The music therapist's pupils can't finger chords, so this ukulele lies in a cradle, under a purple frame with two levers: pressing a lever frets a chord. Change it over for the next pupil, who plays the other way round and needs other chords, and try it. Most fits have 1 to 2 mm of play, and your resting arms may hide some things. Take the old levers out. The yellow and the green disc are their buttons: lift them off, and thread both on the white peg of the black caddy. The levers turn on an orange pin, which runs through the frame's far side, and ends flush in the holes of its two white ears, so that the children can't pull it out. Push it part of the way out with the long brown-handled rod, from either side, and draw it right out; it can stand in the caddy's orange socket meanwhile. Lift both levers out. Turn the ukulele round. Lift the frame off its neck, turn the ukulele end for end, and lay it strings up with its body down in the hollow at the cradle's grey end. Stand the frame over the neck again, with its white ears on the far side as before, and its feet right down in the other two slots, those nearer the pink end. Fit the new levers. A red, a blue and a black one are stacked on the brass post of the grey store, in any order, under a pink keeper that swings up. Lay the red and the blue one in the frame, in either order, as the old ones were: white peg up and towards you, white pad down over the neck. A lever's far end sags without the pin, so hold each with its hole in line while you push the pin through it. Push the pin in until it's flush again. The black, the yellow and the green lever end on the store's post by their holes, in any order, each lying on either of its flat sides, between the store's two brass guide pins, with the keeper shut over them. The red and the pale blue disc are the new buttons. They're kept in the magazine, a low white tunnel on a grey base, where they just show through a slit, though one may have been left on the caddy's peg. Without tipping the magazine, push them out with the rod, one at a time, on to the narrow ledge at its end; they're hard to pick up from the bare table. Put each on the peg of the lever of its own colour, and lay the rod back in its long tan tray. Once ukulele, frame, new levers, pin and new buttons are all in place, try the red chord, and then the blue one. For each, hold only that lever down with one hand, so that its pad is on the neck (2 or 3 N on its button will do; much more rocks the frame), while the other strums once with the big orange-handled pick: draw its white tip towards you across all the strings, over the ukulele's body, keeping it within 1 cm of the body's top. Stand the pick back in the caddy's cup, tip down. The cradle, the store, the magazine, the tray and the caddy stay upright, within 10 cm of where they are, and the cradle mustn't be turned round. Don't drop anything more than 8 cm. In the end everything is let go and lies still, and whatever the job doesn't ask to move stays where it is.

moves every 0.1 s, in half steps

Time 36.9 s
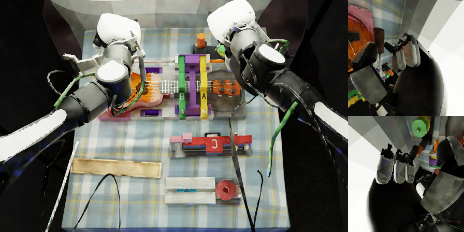C570 R528690358468595498515503401038 L462698357505600501498499600017

R505514497493524560484 L427488499
R509516495492524558495 L432476498
R502524499494516538500 L451480448499498503490
R494532501498510520500 L466486402502500503490
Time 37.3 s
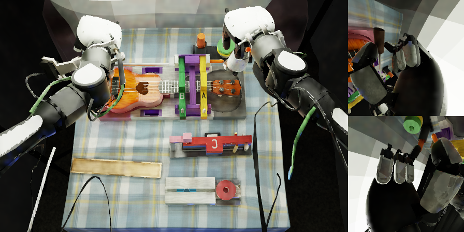C570 R528693358436577501499501400028 L454696352505600502497499600017

R493524500500504507500 L474496365500504504490
R494512497 L471502352497504506490
R496502498 L465502349497504506490
R500502500 L462500353500502507490
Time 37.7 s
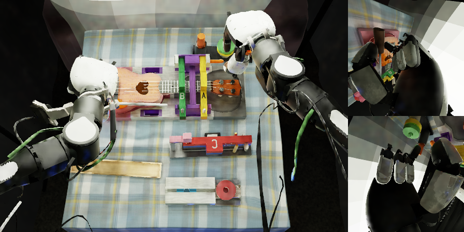C570 R528696358435576502498501400028 L452695327504600501501499600017

L464500352498502508490
L466500351498502508490
L472526377500502507490
L474554400498502508490
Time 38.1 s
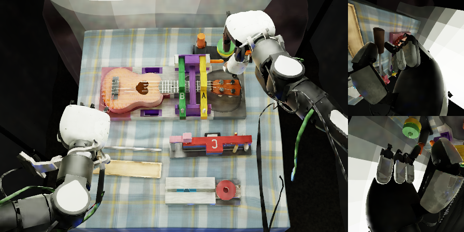C570 R528696358435576502498501400028 L449698303503600503503497600017

L477570441495500507490
L486570471495500507490
L493544492
L494520501
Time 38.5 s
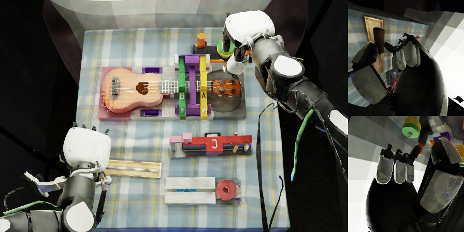C570 R528696358435576501498501400028 L447708296500600499504501600017

L497504502
L493500504
L491498505
L491498505
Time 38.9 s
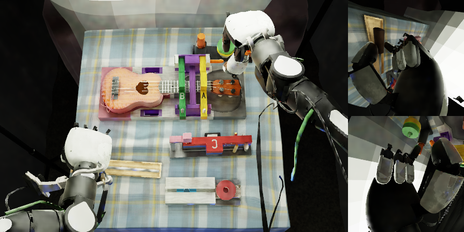C570 R528696358435576501498501400028 L447709296500600499504501600017

L493498504
hold
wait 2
L498506504
L497514506
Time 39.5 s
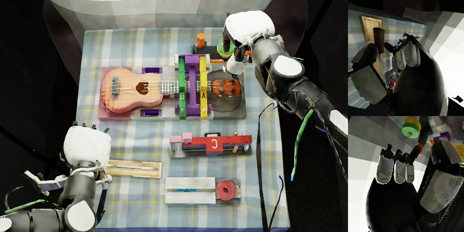C570 R528696358435576501498501400028 L446709298499600501503499600017

L497518506
L498520501
L502516496
L502512496
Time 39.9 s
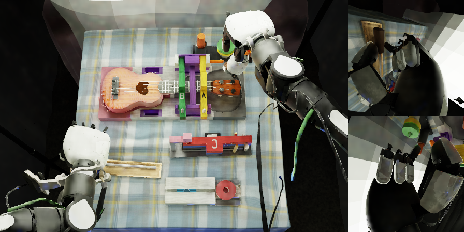C570 R528696358435576501498501400028 L446711298499600501503499600017

L502506496
L502504499
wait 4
R490510499 L500500500502500499517
R480518498499498498500 L500500500502500499517
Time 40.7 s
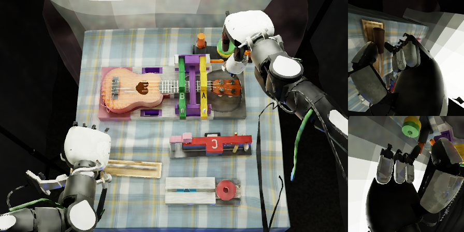C570 R527696358435576502499501400028 L446712298499600501503499600019

R475526496 L499498498500500500514
R476526498 L501498497500500500508
R487518501 L500492500500500500506
R494510501 L500488500500500500505
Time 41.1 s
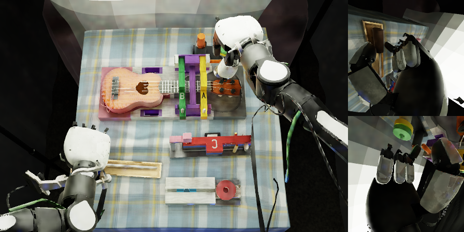C570 R522700357435576500500500400028 L446712298499600501503499600023

R499504503500502500474 L502468499500500500505
R501502502500502500474 L502448499500500500505
R503502501500500500484 L504458502501500497505
L500478504502500496505
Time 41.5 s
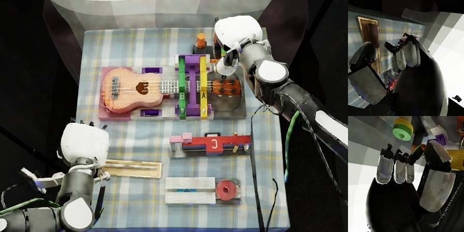C570 R522700358435576500500500400005 L446705298499600500503500600024

L498494501
hold
hold
hold
R516502500
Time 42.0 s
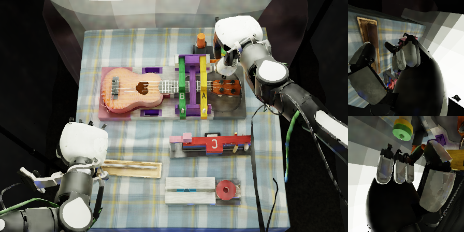C570 R522700358435576500500500400005 L446705298499600501503500600024

R528502500
R534502499
R543502498
R547502498
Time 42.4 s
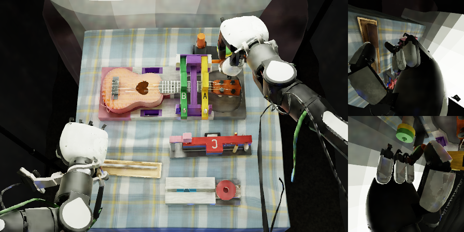C570 R526700358434575500501500400005 L446705298499600501503500600024

R553502499
R548500499
R544500500
R528500500
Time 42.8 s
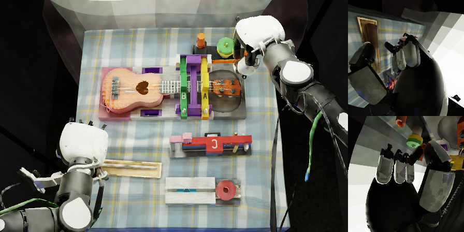C570 R534700358435576500500500400004 L446705298499600500503500600024

R513500499
hold
hold
hold
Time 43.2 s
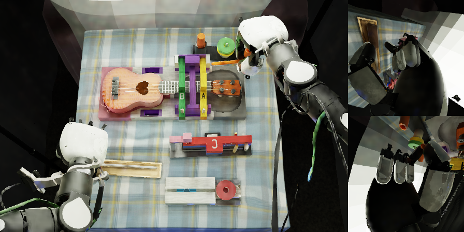C570 R536701358435576500500500400004 L446705298499600500503500600024

hold
R510494501504496484500
R521490504508492465500
R515484505510494462500
R504480507511494463500
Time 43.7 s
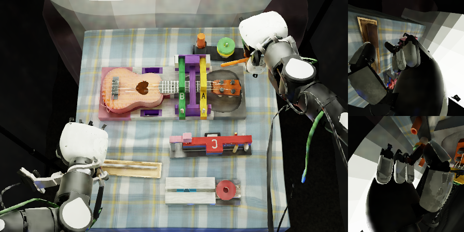C570 R542699359456590502505505400004 L446705298499600500503500600024

R499480505510492462500
R494480506508492463500
R487480505508490463500
R490482506510490462500
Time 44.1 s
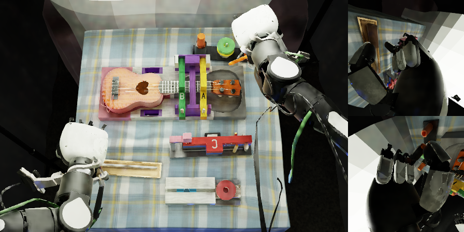C570 R544695360484598507513509401004 L446705298499600500503500600024

R491482505510492462500
R494482506511492459500
R492482507511490459500
R491482505509490460500
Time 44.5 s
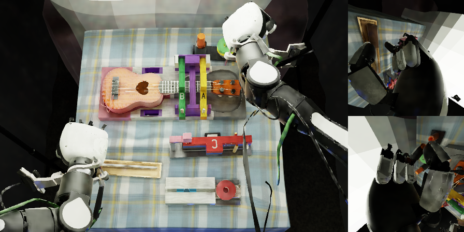C570 R545691362513598514522511403004 L446705298499600500503500600024

R492486507509490460500
R492488510509492460500
R492490514511492459500
R491496517511492459500
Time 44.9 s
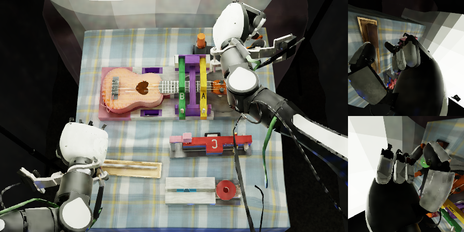C570 R544688364536591522531511405004 L446705298499600500503500600024

R493498520510492457500
R493500523508492458500
R491502524508492463500
R491502524509492464500
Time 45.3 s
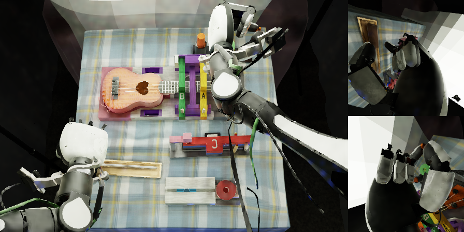C570 R544687369561573531540507408004 L446705298499600500503500600024

R492508514505496476500
R494514506503498489500
R497510502
R498504501
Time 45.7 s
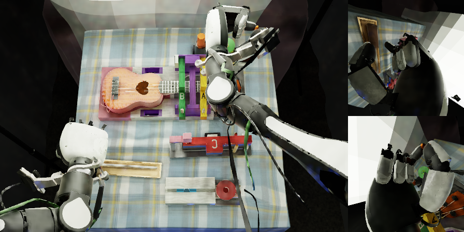C570 R544689371566567534542505409004 L446705298499600500503500600024

hold
hold
hold
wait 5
R499500498 L501490530500500496509
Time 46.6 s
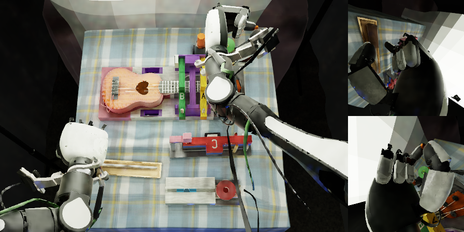C570 R543689371566567534542505409004 L446705298500600499503501600025

R497502499499500503500 L503480561500500488509
R496504498 L502464603503498482516
R496504498 L495454626505496481514
R497506499 L496448639506496478517
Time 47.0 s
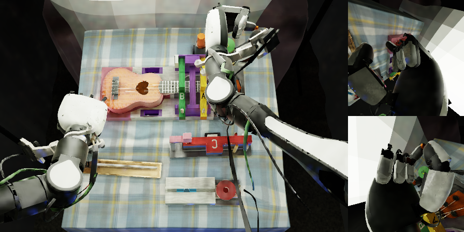C570 R543689370565568534541505409004 L448700314511599498504502600035

R497506499 L499448640505496476514
R497508499 L501450641504496475515
R499508498 L508452639504498475512
R500504500 L509454638504498475509
